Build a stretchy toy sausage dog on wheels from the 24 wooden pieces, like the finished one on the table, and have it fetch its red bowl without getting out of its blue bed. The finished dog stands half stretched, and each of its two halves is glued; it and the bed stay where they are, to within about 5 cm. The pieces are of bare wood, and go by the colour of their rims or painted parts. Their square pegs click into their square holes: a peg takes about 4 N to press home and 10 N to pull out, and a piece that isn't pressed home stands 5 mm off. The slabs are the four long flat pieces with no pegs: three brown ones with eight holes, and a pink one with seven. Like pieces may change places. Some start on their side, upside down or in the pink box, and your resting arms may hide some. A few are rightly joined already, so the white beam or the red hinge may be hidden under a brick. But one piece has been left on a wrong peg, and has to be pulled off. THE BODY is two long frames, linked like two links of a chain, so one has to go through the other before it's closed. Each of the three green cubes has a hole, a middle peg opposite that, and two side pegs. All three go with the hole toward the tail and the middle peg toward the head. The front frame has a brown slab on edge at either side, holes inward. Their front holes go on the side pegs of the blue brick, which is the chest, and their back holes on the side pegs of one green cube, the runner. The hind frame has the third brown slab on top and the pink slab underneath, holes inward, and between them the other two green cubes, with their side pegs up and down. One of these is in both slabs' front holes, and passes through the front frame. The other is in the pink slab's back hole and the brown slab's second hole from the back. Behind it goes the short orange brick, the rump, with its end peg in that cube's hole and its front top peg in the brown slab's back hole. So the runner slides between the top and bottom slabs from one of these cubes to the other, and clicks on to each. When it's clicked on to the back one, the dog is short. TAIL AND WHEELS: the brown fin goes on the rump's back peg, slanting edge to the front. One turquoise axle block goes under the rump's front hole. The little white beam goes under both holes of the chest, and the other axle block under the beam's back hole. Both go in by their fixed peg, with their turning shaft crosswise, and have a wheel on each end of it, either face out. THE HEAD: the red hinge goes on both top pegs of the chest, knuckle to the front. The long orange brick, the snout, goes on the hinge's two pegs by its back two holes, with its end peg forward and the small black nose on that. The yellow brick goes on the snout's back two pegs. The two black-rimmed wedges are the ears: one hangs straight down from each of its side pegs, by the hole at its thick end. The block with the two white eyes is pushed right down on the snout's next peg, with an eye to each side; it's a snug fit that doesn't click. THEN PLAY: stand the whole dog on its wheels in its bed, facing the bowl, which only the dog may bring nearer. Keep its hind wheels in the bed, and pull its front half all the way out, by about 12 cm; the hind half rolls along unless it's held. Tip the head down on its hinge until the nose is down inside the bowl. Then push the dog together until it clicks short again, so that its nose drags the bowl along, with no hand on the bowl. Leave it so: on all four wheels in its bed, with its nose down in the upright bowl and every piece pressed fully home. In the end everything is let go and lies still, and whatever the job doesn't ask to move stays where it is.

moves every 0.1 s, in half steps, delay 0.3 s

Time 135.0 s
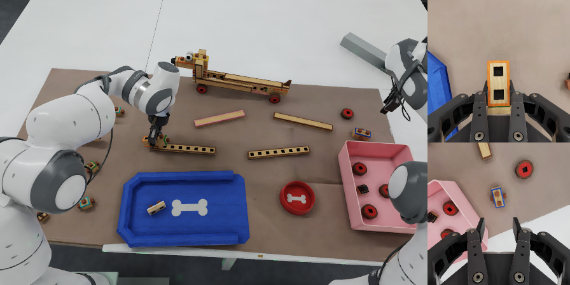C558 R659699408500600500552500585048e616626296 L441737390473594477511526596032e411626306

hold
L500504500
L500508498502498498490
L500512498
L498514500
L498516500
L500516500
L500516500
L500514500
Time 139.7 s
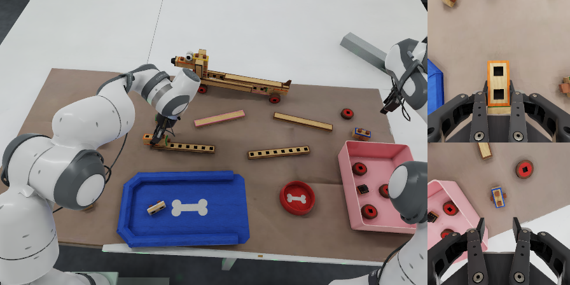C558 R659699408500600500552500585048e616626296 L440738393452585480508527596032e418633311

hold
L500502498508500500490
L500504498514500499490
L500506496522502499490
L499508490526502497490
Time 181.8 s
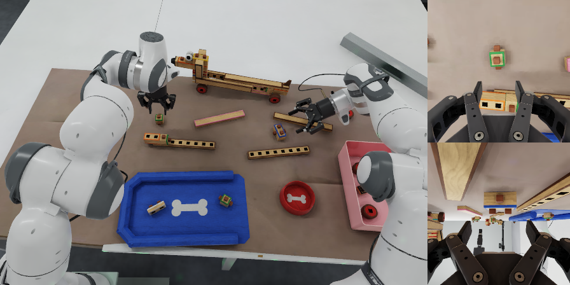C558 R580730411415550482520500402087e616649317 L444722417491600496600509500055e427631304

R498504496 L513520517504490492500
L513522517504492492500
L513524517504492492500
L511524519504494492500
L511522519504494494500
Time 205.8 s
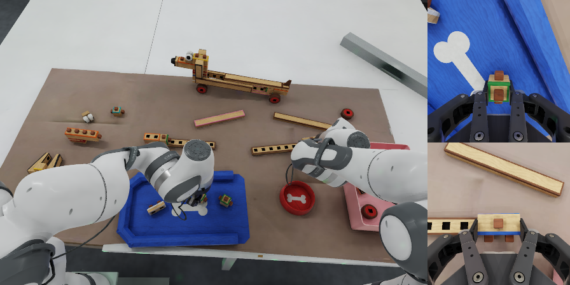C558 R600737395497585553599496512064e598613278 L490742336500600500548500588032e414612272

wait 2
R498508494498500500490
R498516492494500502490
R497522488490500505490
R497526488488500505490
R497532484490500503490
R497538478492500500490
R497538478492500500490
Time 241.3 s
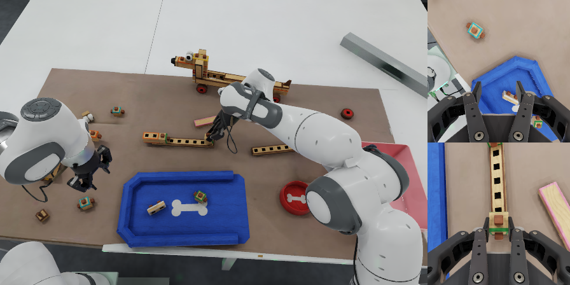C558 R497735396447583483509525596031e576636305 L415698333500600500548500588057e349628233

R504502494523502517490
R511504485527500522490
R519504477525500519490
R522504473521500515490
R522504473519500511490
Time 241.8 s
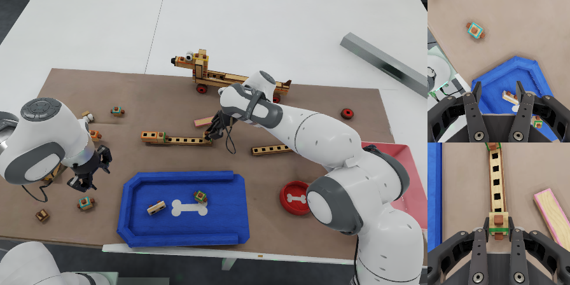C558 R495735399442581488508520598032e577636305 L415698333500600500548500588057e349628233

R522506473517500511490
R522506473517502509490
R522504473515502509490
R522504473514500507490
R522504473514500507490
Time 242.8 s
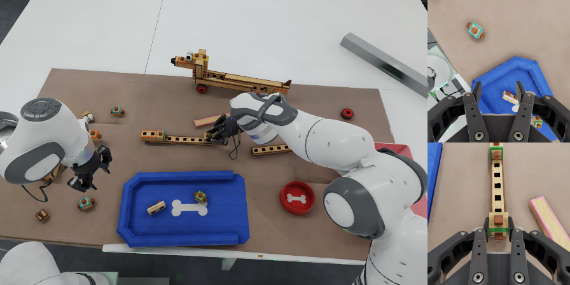C558 R496736398428569504506501600032e582631302 L415698333500600500548500588057e349628233

R519498475
R519498475
R519498475
R517500477
R513502483
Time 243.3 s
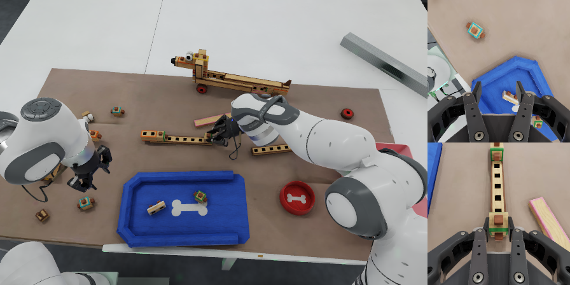C558 R496736397427568506506498600032e583630301 L415698333500600500548500588057e349628233

R505504490
R500504498
R496504502
R494504502
R494504502
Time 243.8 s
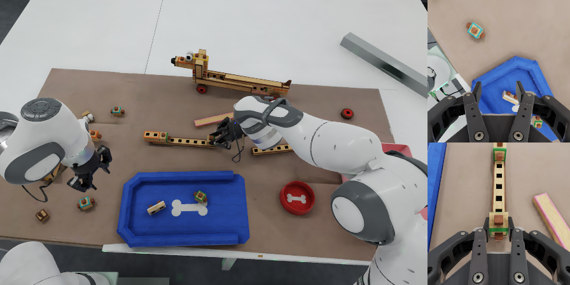C558 R499735394428569506506498600032e584627299 L415698333500600500548500588057e349628233

R494504502
R494504502
R494504502
R494504502
R494504502
R494504502
R494504502
R494504504
R498508498500500502490
R502514494502500504490
R504516492504500506490
R505522490504500506490
R507530488
R507534486
R507540486498500496490
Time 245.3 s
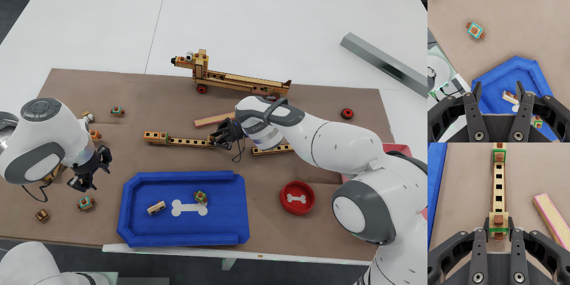C558 R499735394427567507507497600031e584627299 L415698333500600500548500588057e349628233

R509546483494500492490
R509552481491498490490
R509554481485498487490
R509556483481498481490
R509560483479498479490
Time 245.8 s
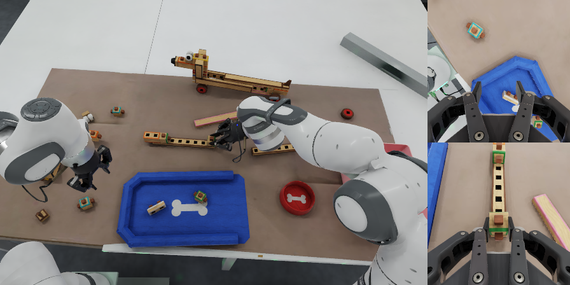C558 R499735394425565508507496600031e585627299 L415698333500600500548500588057e349628233

R509560485479498479490
R509556485483498483490
R509556483485498485490
R509556483487498487490
R509556483489498489490
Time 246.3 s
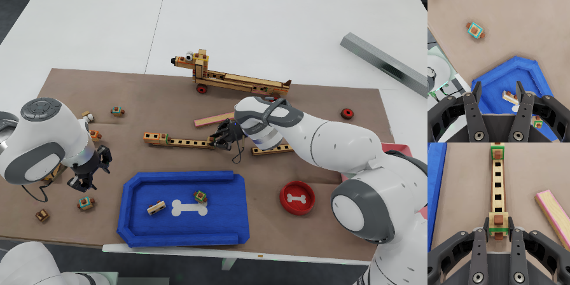C558 R499736393427569505507500600032e584628299 L415698333500600500548500588057e349628233

R509556483489498489490
R509556483489498489490
R509556483489498489490
R509556483489498489490
R504528492494500494490
R500500500500500500490
R500500500500500500517
R500500500500500500517
R500500500500500500517
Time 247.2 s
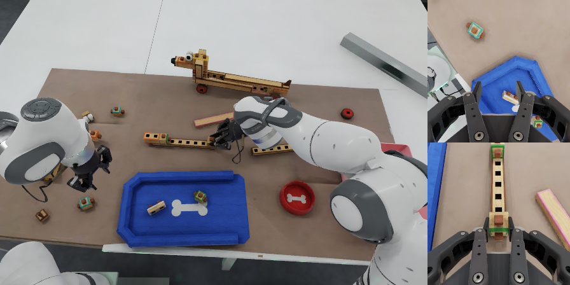C558 R499736393428570504507502600032e584628299 L415698333500600500548500588057e349628233

R500498500500500500513
R498490506
R498486508
R498484508
R498486508
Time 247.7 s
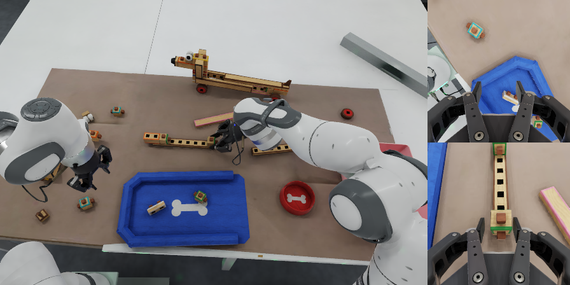C558 R499738392429570503507503600048e584628300 L415698333500600500548500588057e349628233

R500488506
R500490502
R502494500
R514476497
R524458495
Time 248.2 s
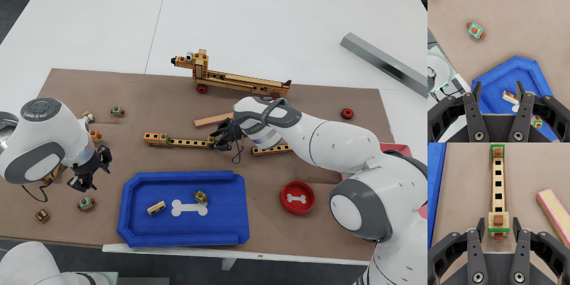C558 R499737393428570504507502600049e584628300 L415698333500600500548500588057e349628233

R538426494
R547402489
R545392483
R537392478496500496500
R527430474496500494500
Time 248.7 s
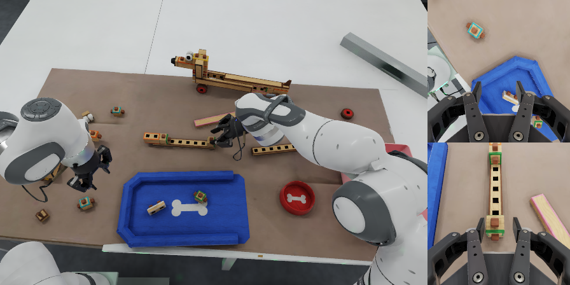C558 R500730395427568505507500600049e585626297 L415698333500600500548500588057e349628233

R521470475494500492500
R519502477494500492500
R519520481494500492500
R519520483494498492500
R517518487494500492500
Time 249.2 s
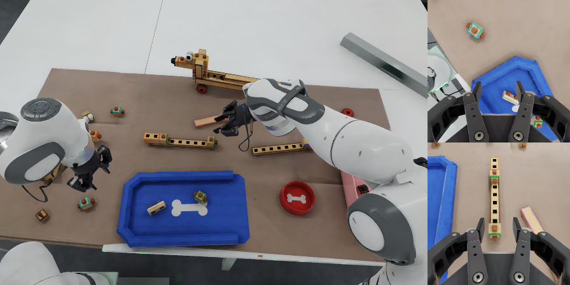C558 R503712395426567507508499600049e587620289 L415698333500600500548500588057e349628233

R513510489496500494500
R510504493
R506500496
R504496496
R502496498
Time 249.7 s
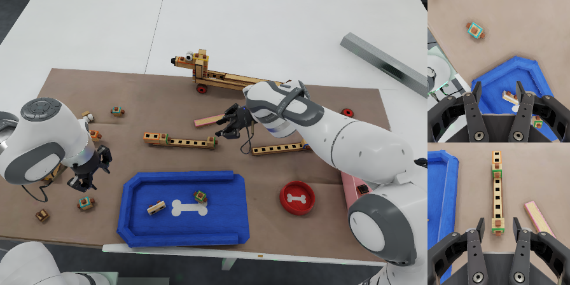C558 R505715394428569505508501600049e588620289 L415698333500600500548500588057e349628233

R500496498
hold
hold
hold
R496502498e498500500
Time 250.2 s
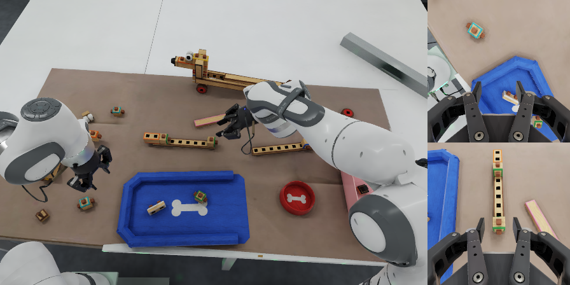C558 R505715393428569504508502600049e588620289 L415698333500600500548500588057e349628233

R489502491496498498500e496500500
R479502479492498494500e492500498
R466502468487498491500e486500495
R453502457485498487500e479498491
R443502445483498483500e473498490
R438504437481498479500e469498488
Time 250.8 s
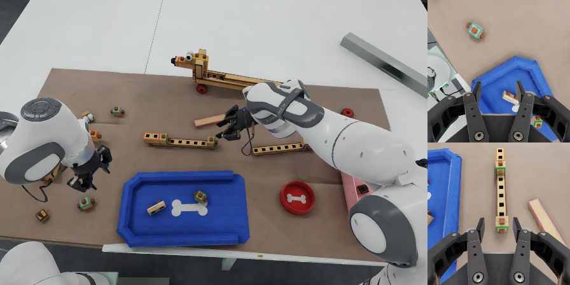C558 R505715391429571502507504600049e587619288 L415698333500600500548500588057e349628233

R436504432481500477500e467500486
R436504428480502473500e465500484
R438504425480504469500e465500484
R442504425482506465500e463500482
R446502425484508463500e463502482
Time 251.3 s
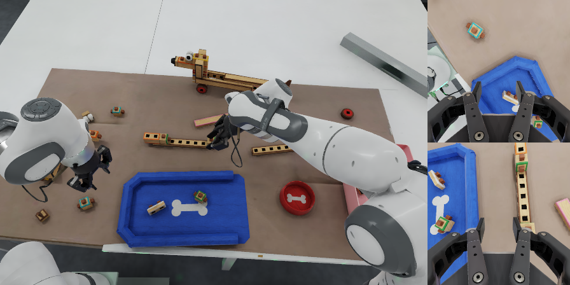C558 R496717378440579491507516598049e583618285 L415698333500600500548500588057e349628233

R450502427488510463500e463502480
R454500429492512462500e465500478
R458500434496514462500e467500478
R462496438500516462500e469500476
R467494446506518464500e469502476
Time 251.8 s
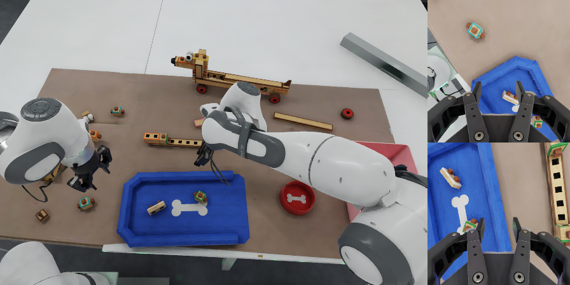C558 R487718361460590484518525595049e578618280 L415698333500600500548500588057e349628233

R471492452508518465500e471502478
R474490459512518467500e475502477
R476488465512518471500e477502479
R476486473515516477500e477502483
R479486479513514481500e479502485
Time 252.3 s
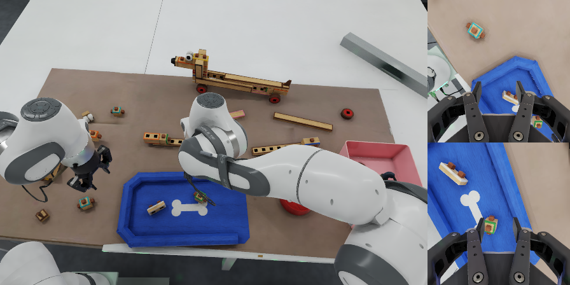C558 R483718349483598488535517592049e573617275 L415698333500600500548500588057e349628233

R479488485513512485500e483502487
R481490489509510489500e483504491
R482492495508506494500e486504495
R484494499e488504499
R484496503
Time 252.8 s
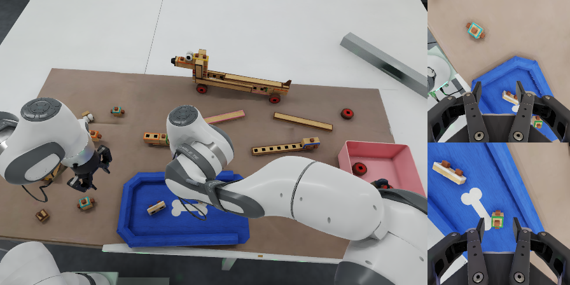C558 R482717343497600497546504589049e571616271 L415698333500600500548500588057e349628233

R484496503
R484496503
R484496501
R484498501
R488502501
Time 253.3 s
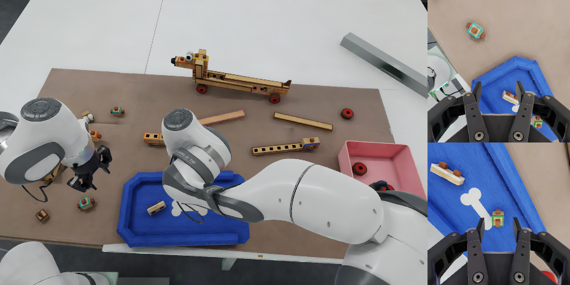C558 R481716342500600500549500587049e571616270 L415698333500600500548500588057e349628233

R492504502
R494508504
R496508506
R496508504
R496506504
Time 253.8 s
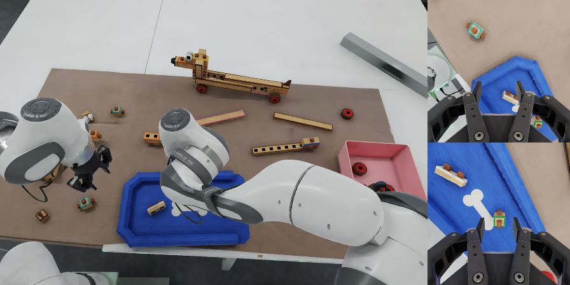C558 R480715342500600500548500587049e570616270 L414698333500600500548500588057e349628233

R496504502
hold
hold
hold
hold
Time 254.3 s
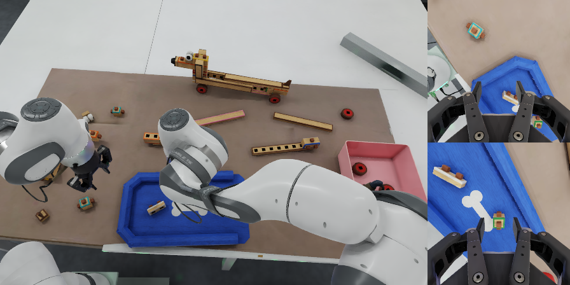C558 R479716342500600500549500587049e569617270 L414698333500600500548500588057e349628233

hold
Le523490483
Le546480469
Le572472458
L504502498e591464453
L504504500e604460458
L504506504e606460468
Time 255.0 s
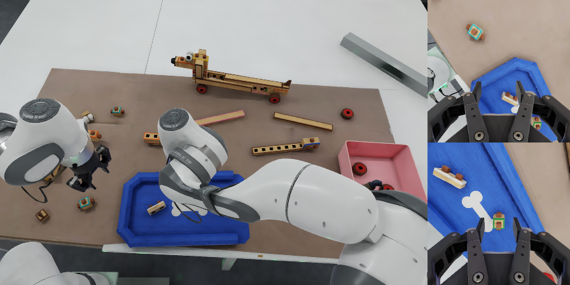C558 R479716343500600500549500587049e569617271 L414698333500600501547499588057e352628231

L504506508e605464474
L506504506
L504498504
L504492502
L506486500
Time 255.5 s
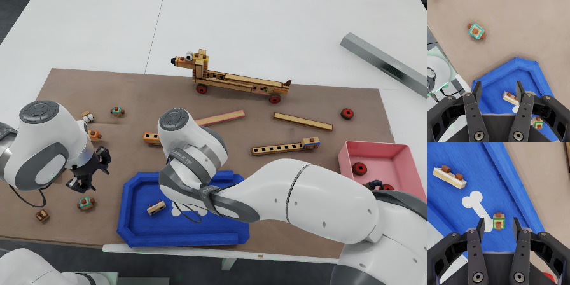C558 R479716343500600500549500587049e569617271 L414699333499600500548500588057e367623222

L504488498
L502492496
L500496494
L498498492
L498498492
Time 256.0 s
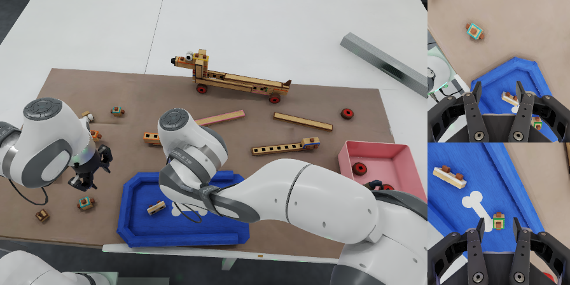C558 R479716343500600500548500588049e569617271 L415698334499600500548501588057e372621222

L498498492
L498498494
L498498494
L498500496
hold
hold
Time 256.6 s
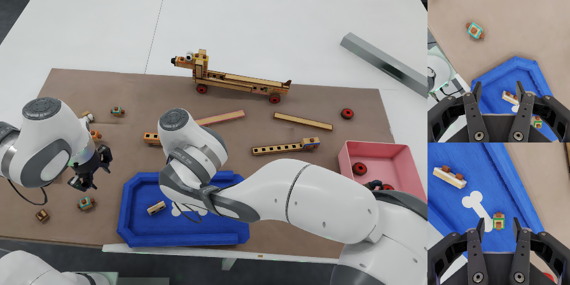C558 R479716343500600500548500588049e569617271 L415698333500600499548501588057e372621222

L500504498
L500504498
L500504498
L500504500
hold
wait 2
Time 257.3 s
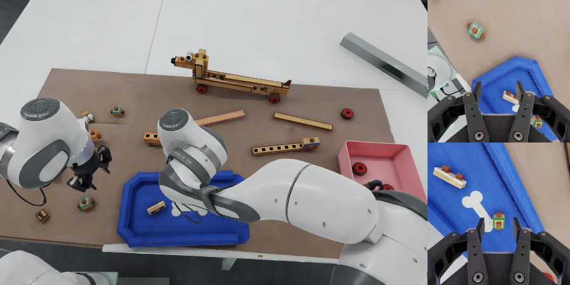C558 R479716343500600500548500588049e569617271 L414698333500600499548501588057e372621221

hold
Re500500500
R502498500e502500500
Re502500500
Re500500500
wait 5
R524472493 L500470500
R547442485 L500440500
R575438478 L500442500
R590444471 L498452498
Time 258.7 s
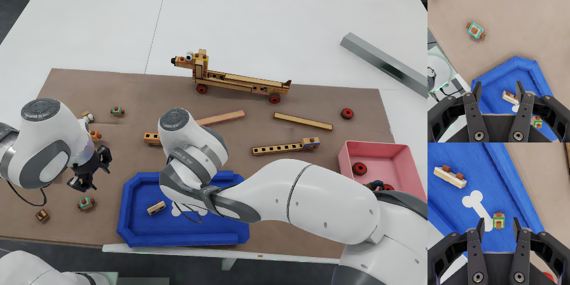C558 R479715342500600500548500588049e570616270 L414698333500600500548500588057e372622221

R600462466 L498472496
R577482474 L498486494
R575490474 L500490494
R577494476 L500492498
R585492475 L500492500
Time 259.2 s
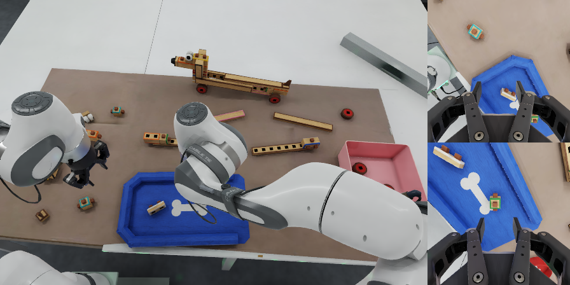C558 R492706339500600500548500587049e580611263 L415692334500600501548499588057e371622220

R565492484
R569488482
R573486482 L502502502
R583486479 L502504502
R565488486 L502504502
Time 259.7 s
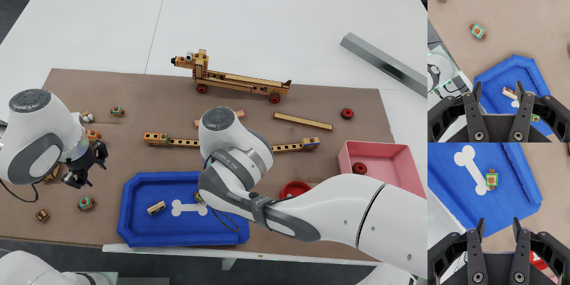C558 R506705334501600498549501587049e590608256 L414690333500600500548500588057e371622220

R571486484 L502504502
R575484482 L502504502
R587484479 L502504502
R569484484 L502502504
R573482482
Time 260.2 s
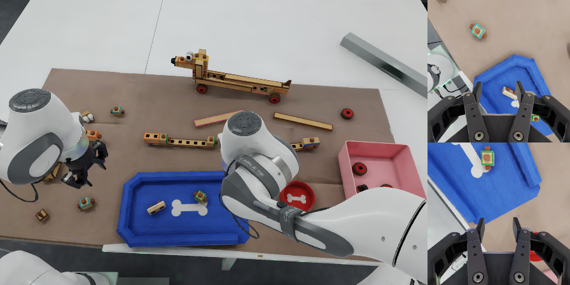C558 R519703330500600498549501587049e600607248 L414690333500600500548500588057e371622220

R575480480
R579482481
R569482484
R561484486
R551484489
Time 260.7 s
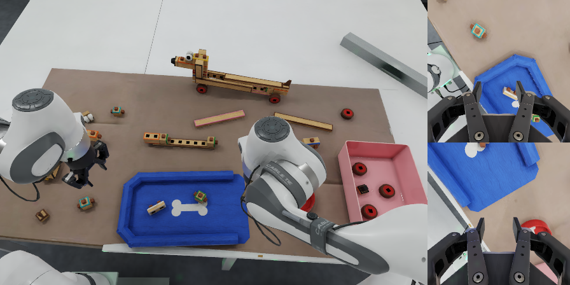C558 R531701326500600499549501587049e609608240 L414691333499600499548501588057e372622221

R544486491
R536488496
R530488498
R526488500
R526488500
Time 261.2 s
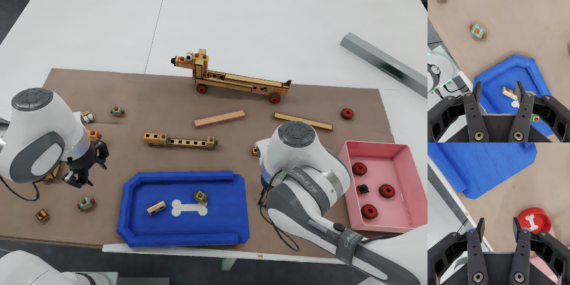C558 R542700323500600499549501587049e617610233 L414690333500600499548501588057e372621221

R524488501
R524488501
R520488503
R514488503
R510488505
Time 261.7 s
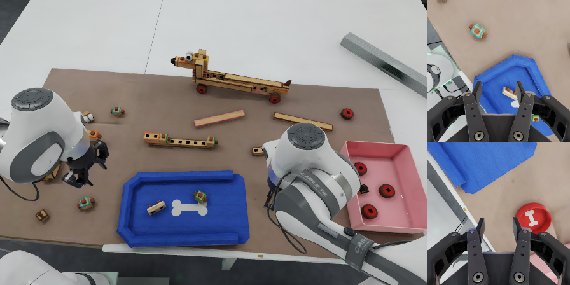C558 R546699321500600499549501587049e620612230 L414690333500600499548501588057e372621221

R506490506
R506490508
R506490508
R504490508
R502492504
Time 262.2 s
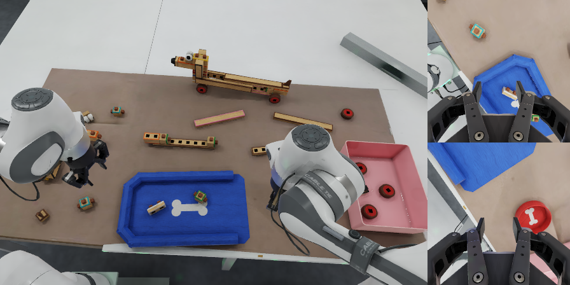C558 R548699320500600499549501587049e621612228 L414690333500600500548501588057e372621221

R498494502
R498496500
hold
hold
hold
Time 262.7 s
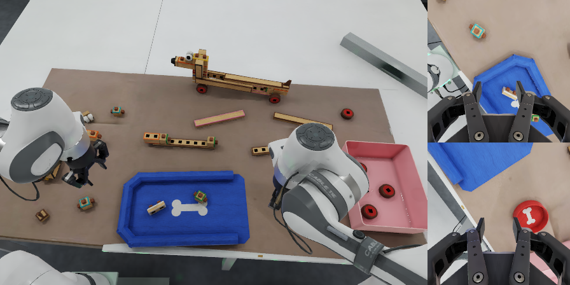C558 R549698321500600500548500587049e622613228 L414690333500600500548500588057e372621221

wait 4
R524486501
R550472499
R550468499
R566468498
R572472496
R576480496
R562488496
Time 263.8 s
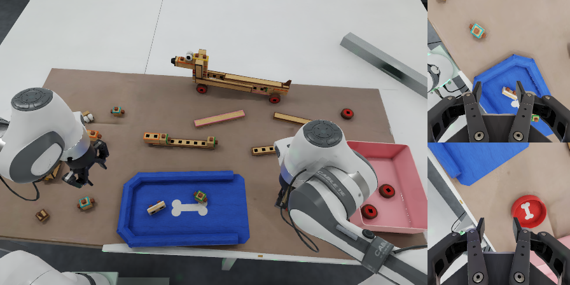C558 R554695321501600499548500588049e625614226 L414690333500600500548500588057e372621221

R554494495
R544498493
R540500494
R536500494
R532500494
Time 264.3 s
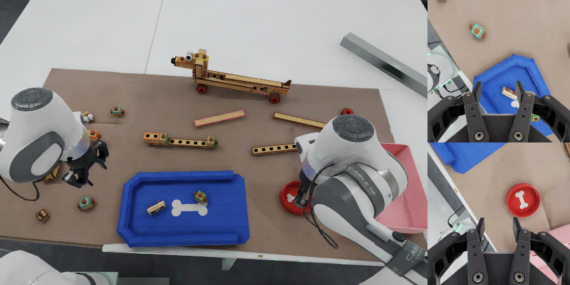C558 R565691321500600499548501588049e629617221 L414690333500600500548500588057e372621221

R528500494
R528500494
R526502497
R524502497
R518504497
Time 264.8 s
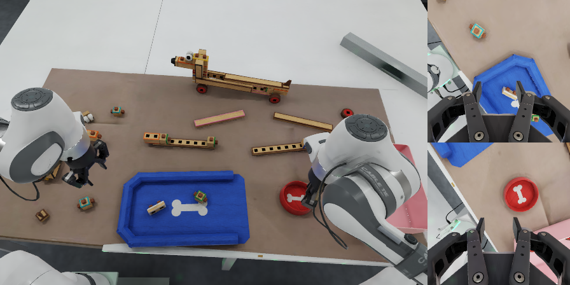C558 R570690320500600499548501588049e631619218 L414690333500600500548500588057e372621221

R514504495
R510504495
R508504496
R508504498
R508504498
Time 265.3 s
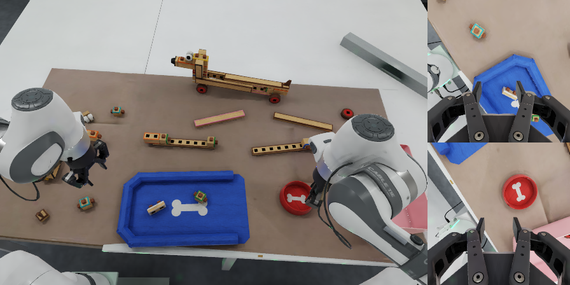C558 R572690320500600499548501588049e632620217 L414690333500600500548501588057e372621221

R508504498
R504502498
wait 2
R496500502
R496500504
R496500504
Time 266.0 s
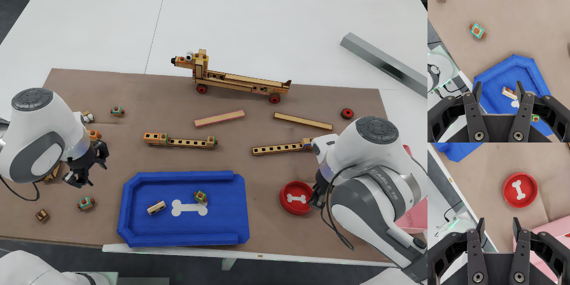C558 R574690320500600500548501588049e632621215 L414691333500600500548501588057e372621221

hold
hold
hold
R496500502498500498500e494492508
R490496507496502494500e485482523
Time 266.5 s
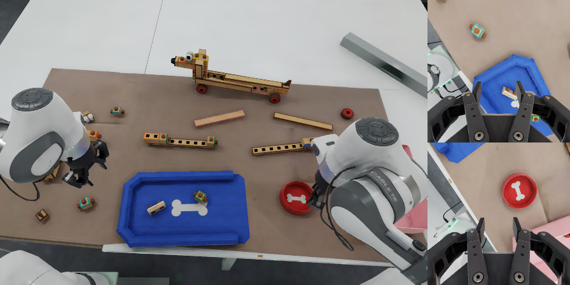C558 R574690320500600501548500588049e631621215 L414691333500600500548501588057e372621221

R479490513491502488500e469468546
R465486524485504483500e446450575
R444482533479506475500e420432609
R420482543474508467500e392420642
R392488546470510462500e366420670
R366500546468510458500e341430688
R344516541465508456500e317450697
R330532532465508456500e301474696
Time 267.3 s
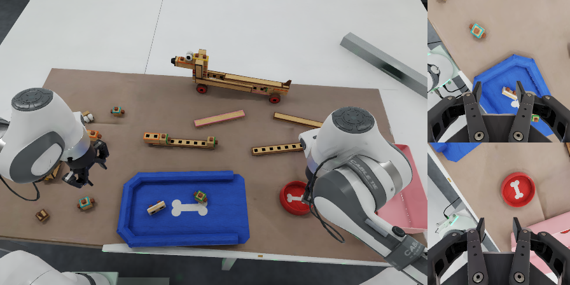C558 R570688322507600497548499588049e626616221 L414691333500600500548501588057e372621221

R319550520465506456500e291502688
R318564509467506456500e288530675
R321578494469504456500e293556658
R331586482472504458500e304576640
R346590471476504461500e318590617
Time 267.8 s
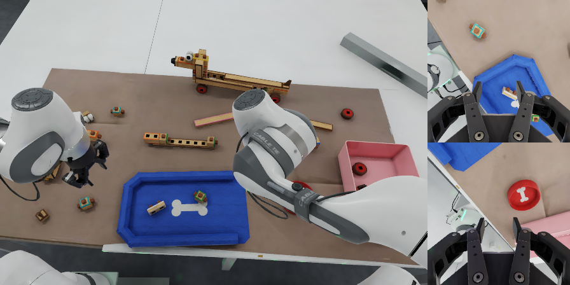C558 R548691327532593483549499587049e600607249 L414691333500600500548501588057e372621221

R364586464480504465500e337596594
R386576463482504471500e364592572
R410560465485504477500e391582554
R432540474489506483500e422564537
R455520481493508490500e449544523
